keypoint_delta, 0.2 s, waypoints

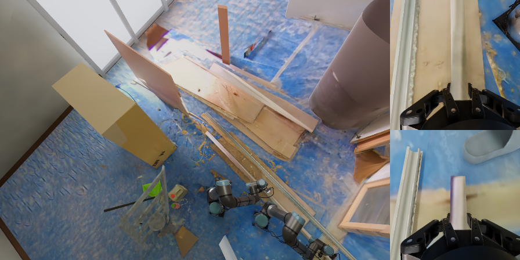R 781 2566 -328, 13 98 -14, -76 0 -65, 47. L 288 2566 253, 9 99 -11, -77 0 -64, 48. Camera 2595, -16 92 36, 98 17 0

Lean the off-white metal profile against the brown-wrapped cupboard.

R500500500469501474530500526 L499502501529499526468499474
